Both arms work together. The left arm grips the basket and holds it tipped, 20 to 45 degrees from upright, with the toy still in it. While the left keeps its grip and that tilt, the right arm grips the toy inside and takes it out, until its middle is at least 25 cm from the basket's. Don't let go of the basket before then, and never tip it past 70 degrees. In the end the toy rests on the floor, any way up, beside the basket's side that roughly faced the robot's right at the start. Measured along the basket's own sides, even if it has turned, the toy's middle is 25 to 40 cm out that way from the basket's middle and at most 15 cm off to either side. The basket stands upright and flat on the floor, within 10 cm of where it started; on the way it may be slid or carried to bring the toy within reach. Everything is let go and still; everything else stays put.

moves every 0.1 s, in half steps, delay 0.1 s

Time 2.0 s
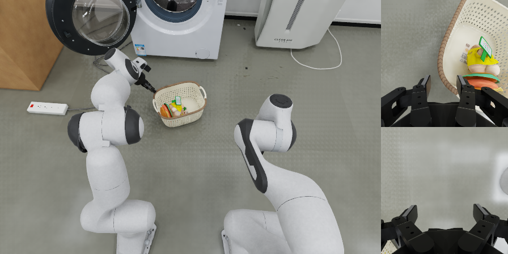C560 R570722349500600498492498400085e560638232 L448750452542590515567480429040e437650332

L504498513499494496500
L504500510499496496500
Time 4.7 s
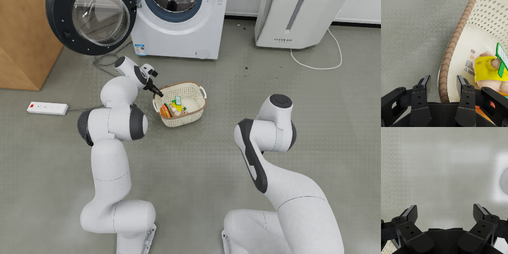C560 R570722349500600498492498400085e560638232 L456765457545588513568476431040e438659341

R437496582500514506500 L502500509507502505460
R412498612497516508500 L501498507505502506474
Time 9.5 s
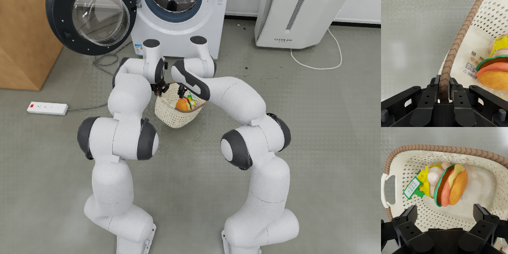C560 R495734432485599499447491416085e550651323 L459738435497600501599503487010e450641319

R493596501501508499500
R496580501
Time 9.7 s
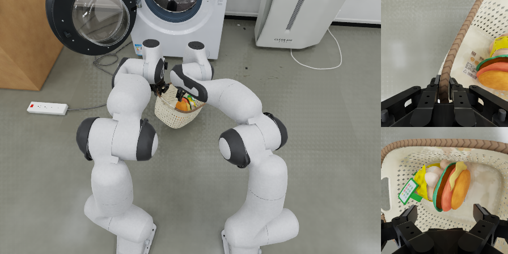C560 R493741433485599498445490417085e549654325 L459738434497600501599503487010e450641319

R499566499
R503546497
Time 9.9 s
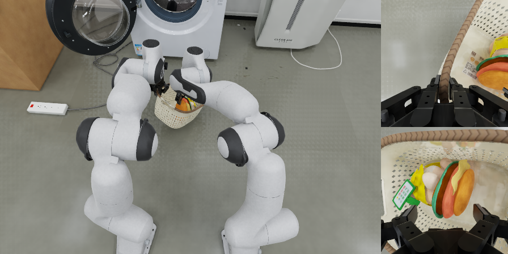C560 R492748433485599498444490418085e548656327 L458738434497600501599503487010e450641319

R506532497
R506518497
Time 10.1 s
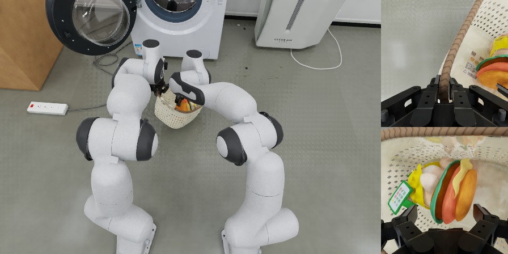C560 R492751433485599498444490418085e548657328 L458738434497600501599503487010e450641319

R509508498
R509504498504500499460
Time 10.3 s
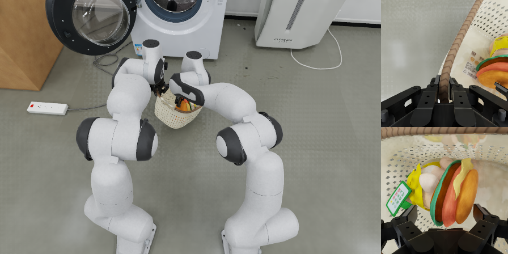C560 R492752433485599498444490418085e548657328 L458738434497600501599503487010e450641319

R509504498504500499460
R509504498504500499460
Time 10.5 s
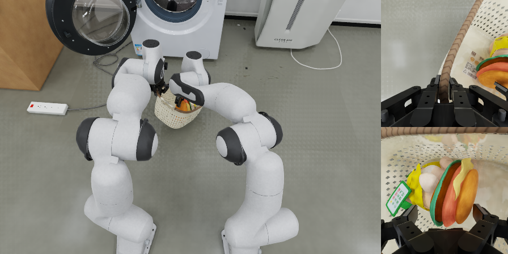C560 R492753433485599498444490418077e548657328 L458738434497600501599503487010e450641319

R509504498504500499460
R511504498504502499460 L500498506
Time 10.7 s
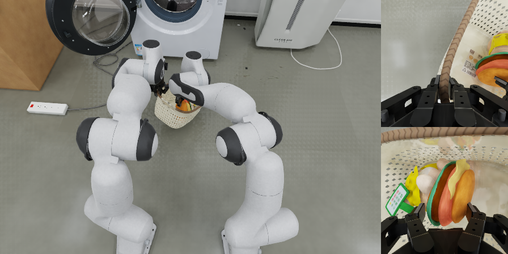C560 R491753433485599499444490418061e547657328 L459738434497600501599503487010e450641319

R511504498503500500460 L500500503
R510504493501500499460 L500500503
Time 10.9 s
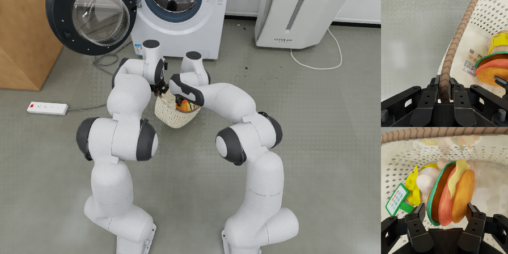C560 R491753434485599500444491418061e547657328 L459738434497600501599503487010e450641319

R512502492
R512502492
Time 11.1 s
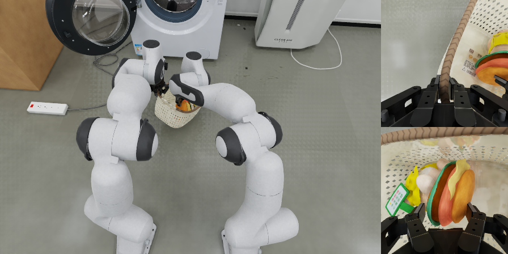C560 R492753434485599500444491418061e547657328 L459738434497600501599503487010e450641319

R510502491
R510502491
R516476497
R521450500503500497490
R534402507503500494490
R542360513505500493490
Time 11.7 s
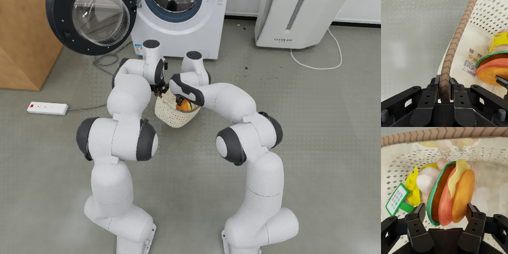C560 R493751434485599501444492418061e548657327 L459738434497600501599503487010e450641319

R550324519508500490490
R555308525509500489490
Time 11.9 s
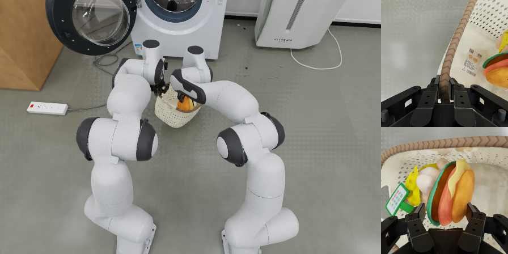C560 R496742436487599502443494418061e548655326 L459738434497600501599503487010e450641319

R571316530512498484490 L500500503499502501490
R585332537517498480490 L501500507499506501491
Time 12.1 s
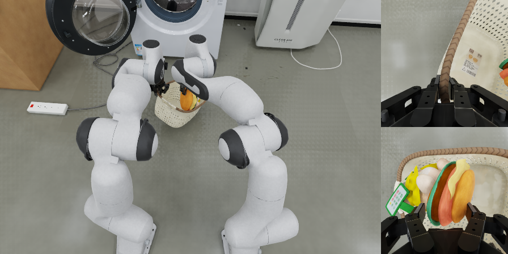C560 R501725439491599506443500418060e549651323 L458738434497600501599503487010e450641319

R614402542521498473490 L504500513499512501491
R638464545526498469490 L503500519499516501491
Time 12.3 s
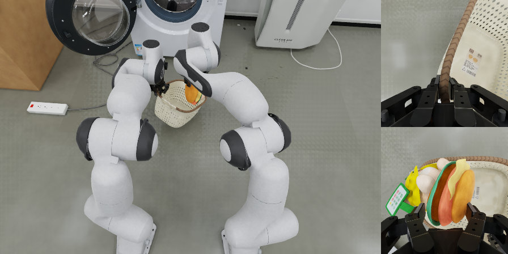C560 R507716441496599510442506418060e550650321 L458738434497600501599503487010e450641319

R651532541524496467490 L506502524499522501491
R654574536524496470490 L506506530499526501491
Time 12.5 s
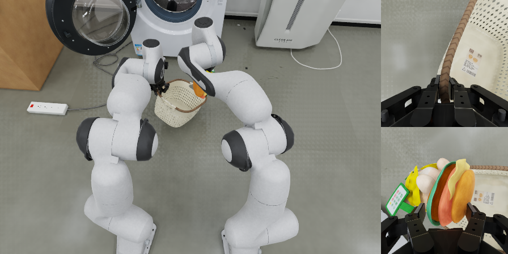C560 R517712446505598518443517420060e551649320 L459737435497600502599503484010e450641319

R650594528520494474490 L508508533496528501491
R645594523515494478490 L508510533496526501491
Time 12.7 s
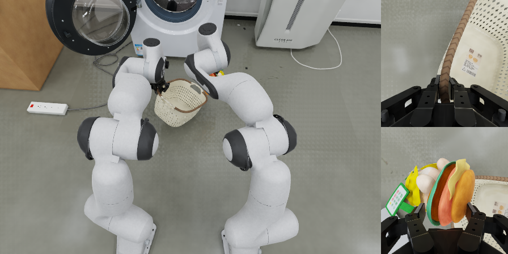C560 R532721452515595526445530422060e553649320 L459737437496600503597504477010e451642320

R628578519512494484490 L508510530494524500491
R612562520509496489490 L507510529496522498491
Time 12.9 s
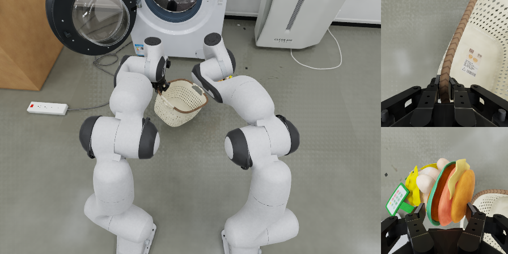C560 R542728454520594529447535423060e554649321 L460737439496600503596505472010e451643322

R584546518507496493490 L506510524496520498491
R563536519504496496490 L506508522497516497491
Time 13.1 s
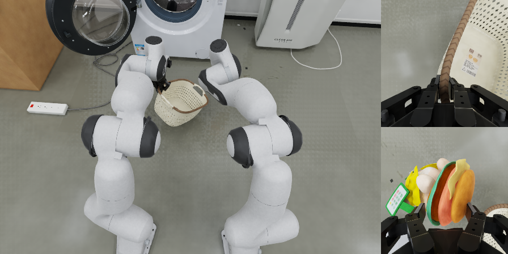C560 R550733456522592531448538424060e556649322 L460737440496600503594505468010e452644323

R536520513503494497490 L506508516497512497491
R518508508 L505506512496508498491
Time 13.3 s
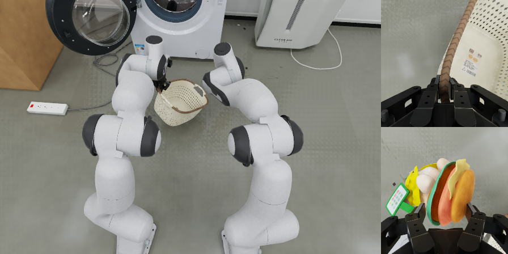C560 R553735456523592532448539424060e557650322 L460737441496600503594505466010e452644323

R507500505 L504506507496508498491
R504496502 L504508507496506498491
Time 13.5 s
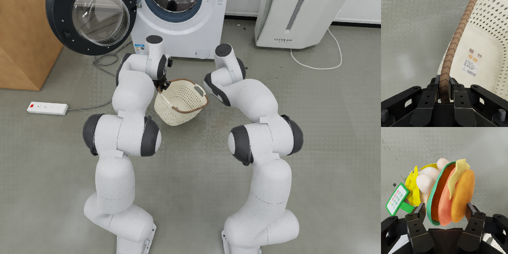C560 R554736457523592532449539424060e557650323 L460737442496600503594505465010e452645324

R504494502 L503508506497506497491
R506496500 L503508506496506498491
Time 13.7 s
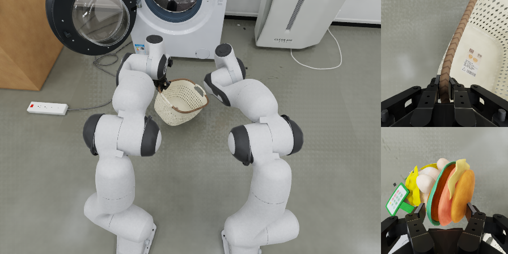C560 R554736457523592532449540424060e557650323 L460737442496600503593505465010e452645324

R506496500 L503508506496506498491
R506496500 L503508506497506497491
R506496500 L503508506497504497491
R506496500 L503508506497504497491
R504496499 L503508506497504497491
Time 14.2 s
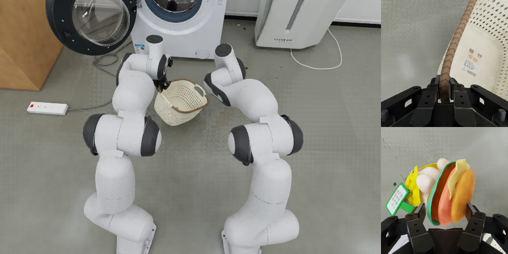C560 R554736457523592532449540423060e557650323 L460737442496600503593505464010e452645324

R504496499 L503508506497504497491
R503498497 L503508506497504497491
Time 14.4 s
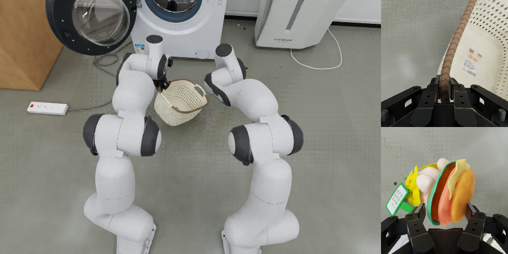C560 R554736458523592533450540423060e557650323 L460737442496600503593505464010e452645324

R500498497 L503508506497504497491
R500498497 L503506503
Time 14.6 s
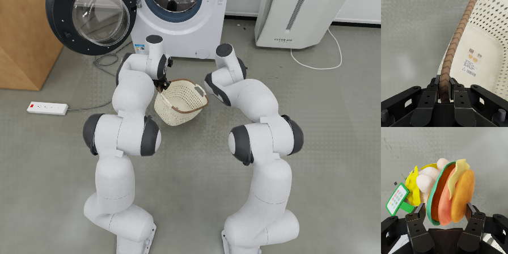C560 R555736458523592533450540423060e557650323 L460738442496600503593505463010e452645324

R499498496 L503504503
R499498496 L506502500
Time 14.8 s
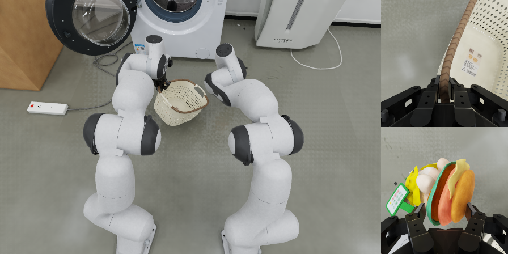C560 R555736458523592533450540423060e557650323 L460738442496600503593505463010e451645325

R499498496 L504500499
R499498496 L504498499
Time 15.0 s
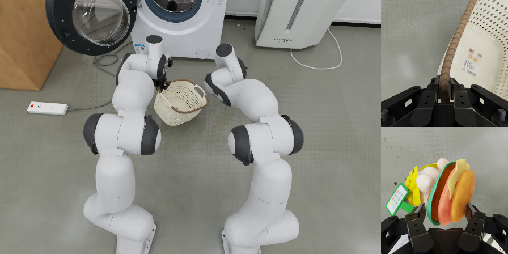C560 R555736458523592533450540423060e557650323 L460738443496600503593505463010e451646325

R499498496 L504498499
R499498496 L504500499
R499498496 L504500499
R499498496 L506500497
R500498497 L506500497
R500498497 L504500499
R500514497 L503506503503506492491
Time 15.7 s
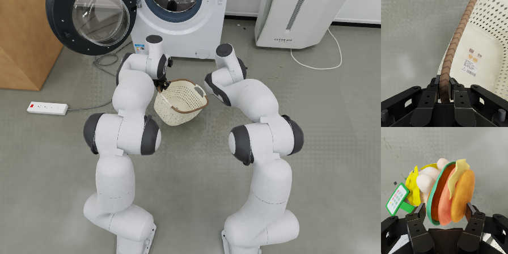C560 R555736458523592533450540423060e557650323 L460738443496600503593505463010e451646325

R499530496 L501514504506512486491
R499558496497502500490 L499528514514520474491
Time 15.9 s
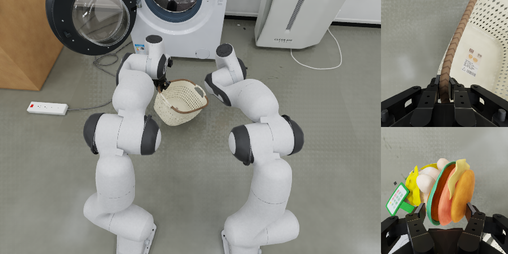C560 R555736457522592533450540423059e557650323 L460738443497600503592504461010e451646325

R499580499 L496544517519526464491
R498596504 L495560518520530457491
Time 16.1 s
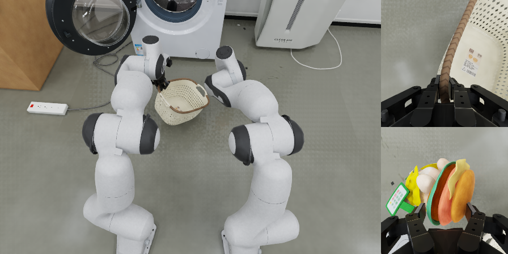C560 R554741456522592532451539422059e557651323 L460740446506600507589498454010e449646326

R498606510 L494570517521532454491
R501604513501506499490 L496572517519530456491
